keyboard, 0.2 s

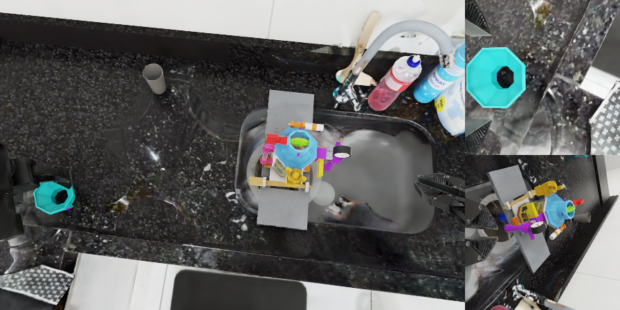R 379 674 156, -66 57 50, 60 -1 80, 10. L -427 790 165, -1 100 1, -95 0 -32, 100. Camera 884, 0 95 31, 100 0 0

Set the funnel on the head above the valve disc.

R> x1 L> z3
